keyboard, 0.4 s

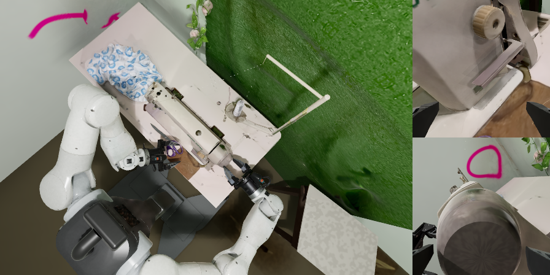R 117 972 57, -67 3 74, 59 62 51, 79. L -136 1016 118, 79 59 16, 0 26 -97, 78. Camera 1133, 1 98 19, 100 -1 0

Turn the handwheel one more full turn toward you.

R> a7 w7 k20 e1 j22 x1
